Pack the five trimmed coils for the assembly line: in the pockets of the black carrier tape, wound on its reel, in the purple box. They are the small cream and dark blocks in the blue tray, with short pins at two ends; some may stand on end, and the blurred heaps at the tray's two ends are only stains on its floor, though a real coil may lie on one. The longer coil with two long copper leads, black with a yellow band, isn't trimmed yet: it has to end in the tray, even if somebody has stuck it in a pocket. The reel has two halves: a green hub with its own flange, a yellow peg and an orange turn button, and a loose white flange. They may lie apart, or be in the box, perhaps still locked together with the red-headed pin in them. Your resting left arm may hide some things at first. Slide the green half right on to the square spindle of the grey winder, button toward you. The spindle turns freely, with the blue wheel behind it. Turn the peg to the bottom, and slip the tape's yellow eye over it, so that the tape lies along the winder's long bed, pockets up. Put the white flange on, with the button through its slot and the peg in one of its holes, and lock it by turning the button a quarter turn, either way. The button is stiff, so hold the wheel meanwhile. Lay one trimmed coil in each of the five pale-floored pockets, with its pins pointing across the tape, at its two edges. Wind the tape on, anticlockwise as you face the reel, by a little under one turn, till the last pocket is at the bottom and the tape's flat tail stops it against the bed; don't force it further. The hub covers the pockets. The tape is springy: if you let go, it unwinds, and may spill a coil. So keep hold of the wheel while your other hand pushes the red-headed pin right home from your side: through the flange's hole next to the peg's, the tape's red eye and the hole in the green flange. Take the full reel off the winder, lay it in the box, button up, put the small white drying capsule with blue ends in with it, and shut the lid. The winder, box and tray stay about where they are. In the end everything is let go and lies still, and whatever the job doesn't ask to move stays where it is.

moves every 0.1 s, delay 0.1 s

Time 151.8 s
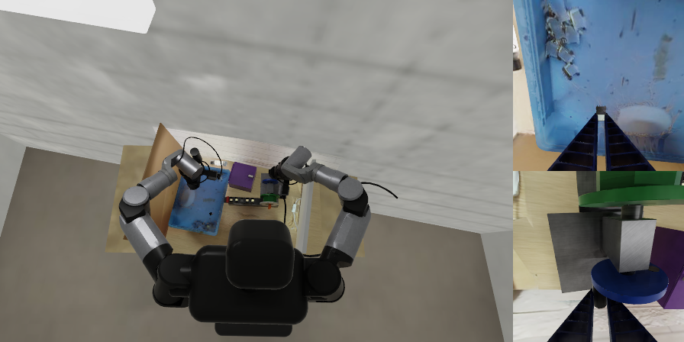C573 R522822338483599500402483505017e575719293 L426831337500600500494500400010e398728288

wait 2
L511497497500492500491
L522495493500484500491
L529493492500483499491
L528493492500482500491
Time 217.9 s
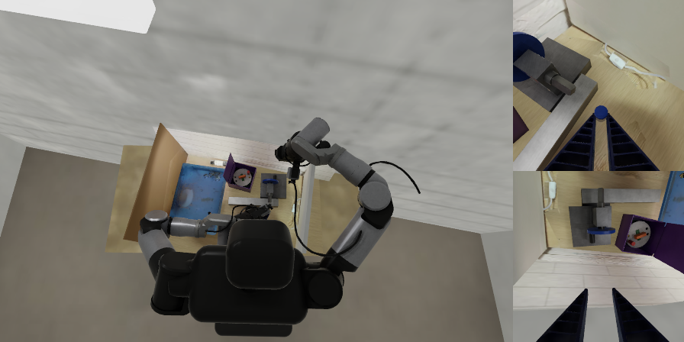C573 R526771342483599500402483504032e580692288 L511820298561569539553501415015e405760271

L487494519500488499490e498506491
L487495517499489499490
L483493525499484499490
L489494518500488499490
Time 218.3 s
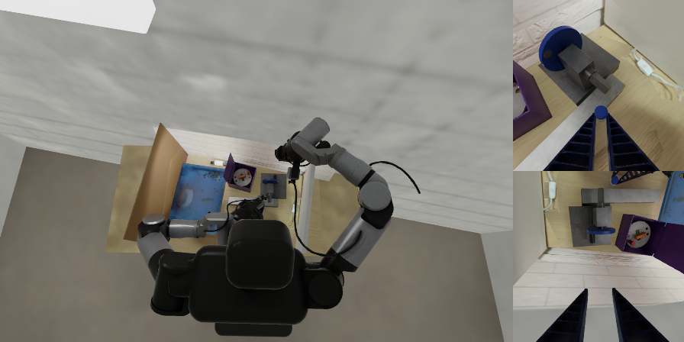C573 R526771342483599500402483504032e580692288 L504817308552569551570500429015e404762269

L490495517500488499490
L484494524499484499490
L488495519500489499490
L488496519500488499490
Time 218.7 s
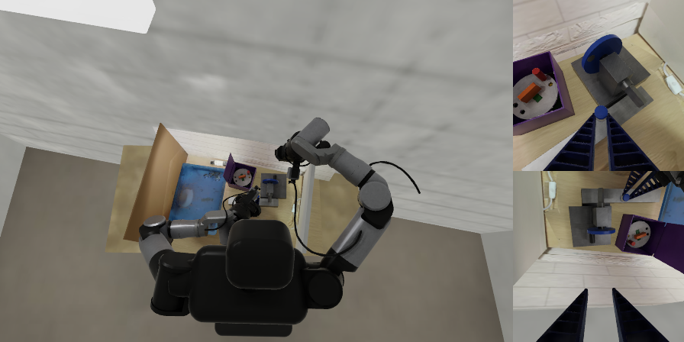C573 R526771342483599500402483504032e580692288 L499815316543568559581499441015e406764267

L483496525500483499490
L488496519500489500490
L487498518500489500490
L483497526501483499490
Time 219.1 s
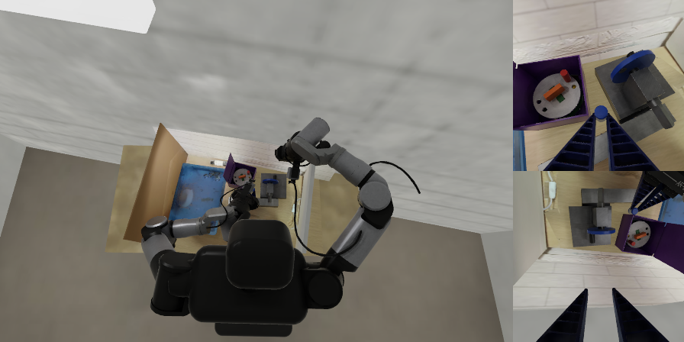C573 R526771342483599500402483504032e580692288 L494814324532569565591498458015e408765267

L488497520501488499490
L488499519500489500490
L483499526500484500490
L489498521501488500490
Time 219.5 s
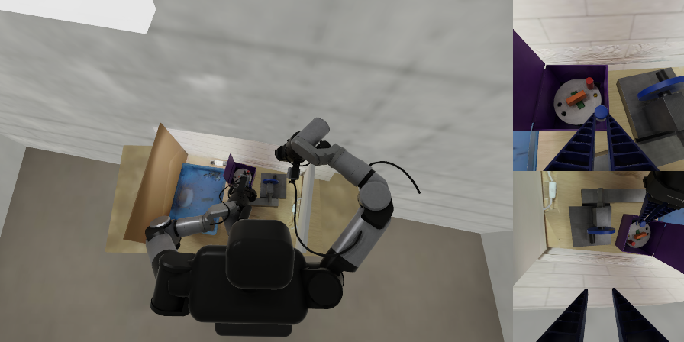C573 R526771342483599500402483504032e580692288 L487813334518568571598498478015e413767268

L490500518502489501490
L488501520502488501490
L488500520501488500490
L492499513501493500490
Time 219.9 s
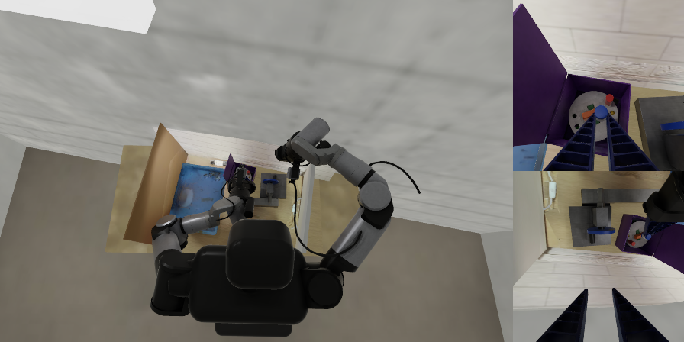C573 R526771342483599500402483504032e580692288 L483814341505567574600499494015e418768269

L495500510501494500490
L495501510501494500490
L495500510501494501490
L495500509501495501490
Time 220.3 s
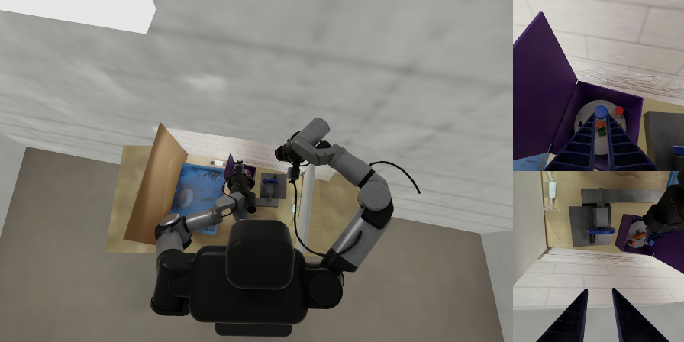C573 R526771342483599500402483504032e580692288 L481814345499566575600500502015e421768270

L497500507501496500490
L496500506501496500490
L497500506500496500490
L497500506500497500490
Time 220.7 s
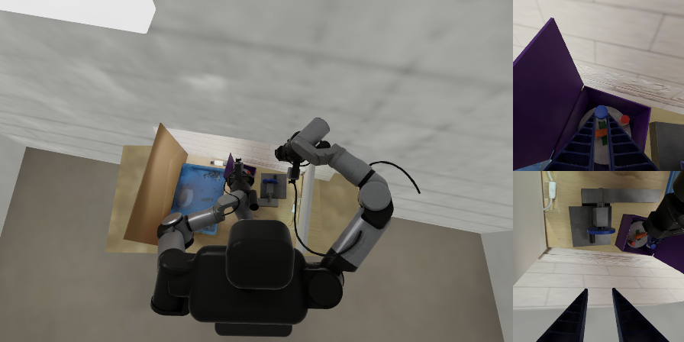C573 R526771342483599500402483504032e580692288 L479814348495565576600500507015e423769271

L497499506501497500490
L499500503
L501499501
L500499501
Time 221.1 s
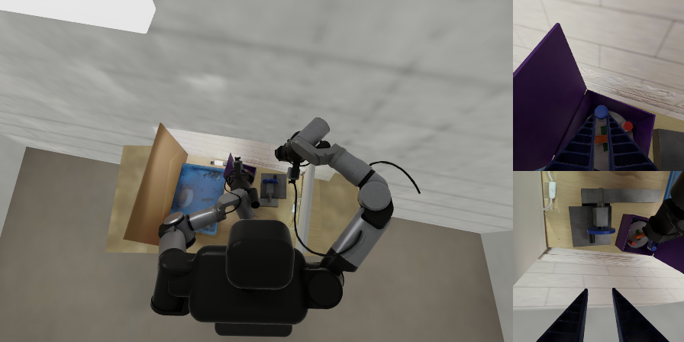C573 R526771342483599500402483504032e580692288 L478814349493565576600500510015e424769271

hold
L500515501
L500530501
L499533498
L499522498
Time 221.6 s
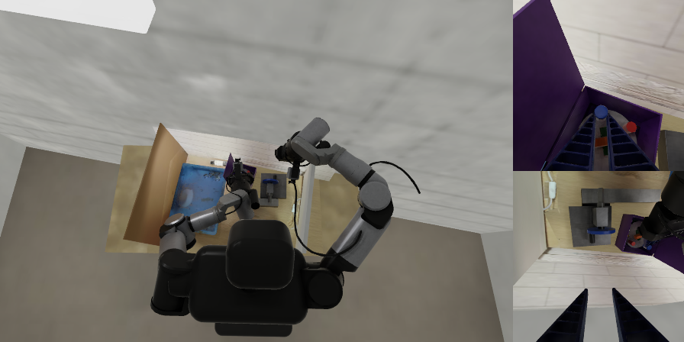C573 R526771342483599500402483504032e580692288 L478822350493564576600500510015e425770270

L500516499
L500510499
L500504499
L501501500500500501514
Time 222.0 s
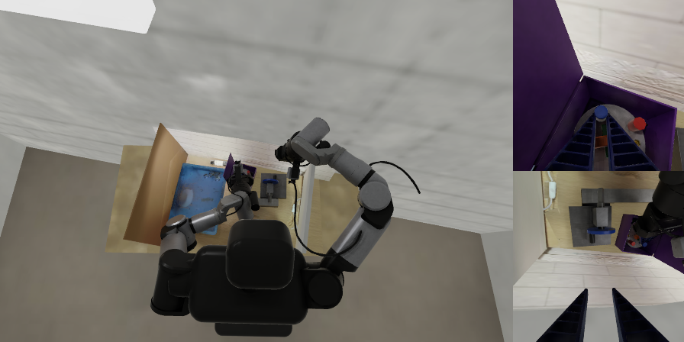C573 R526771342483599500402483504032e580692288 L478826349493564576600500510015e426771269

L501501500500500501512
L501500500500500500509
hold
hold
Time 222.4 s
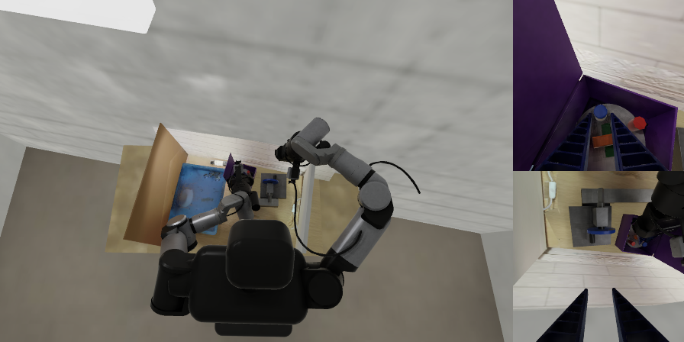C573 R526771342483599500402483504032e580692288 L478827349492564576600500510025e426770270

hold
L500475500
L500451500
L503462503e494490513
L503487501e497494507
hold
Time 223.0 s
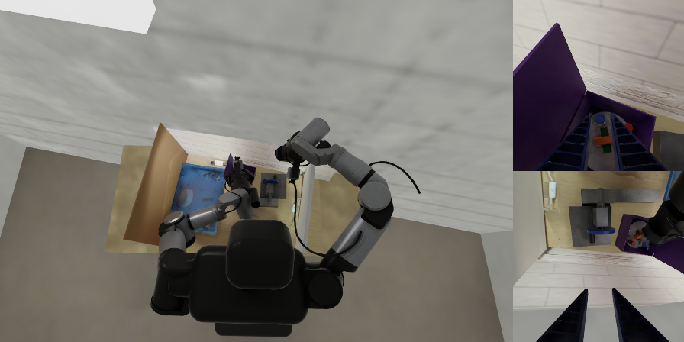C573 R526771342483599500402483504032e580692288 L478815349492564576599500510025e424768272

hold
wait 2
L499498485498503498492
L498496471496505495492
L498497468496505495495
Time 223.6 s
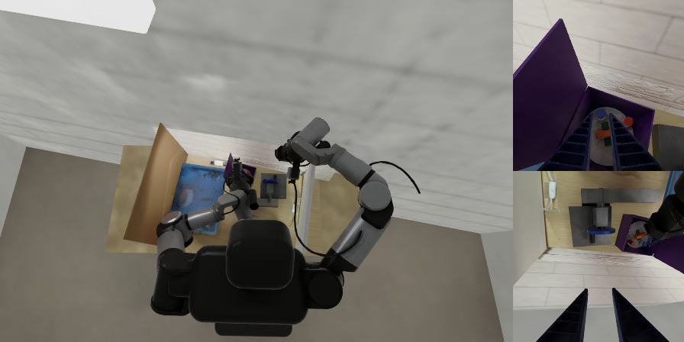C573 R526771342483599500402483504032e580692288 L478814344497567574600497506019e420768270

L494493470501505497500
L489490469505505498500
L489492472504504498500
L481485480508502501500
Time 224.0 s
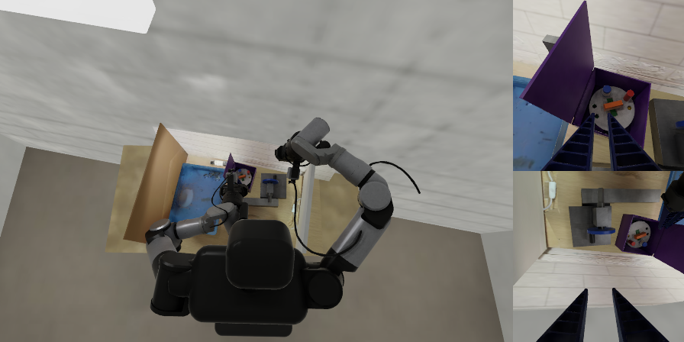C573 R526771342483599500402483504032e580692288 L474810332504564577600494500018e409768263

L471476486514501504500
L468472491514499505500
L470468498512496505500
L483479501507497502500
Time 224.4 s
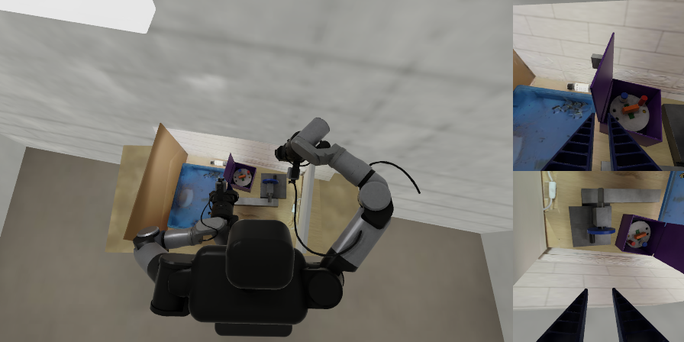C573 R526771342483599500402483504032e580692288 L461798330498547588600500502018e400766258

L496495499
hold
hold
hold
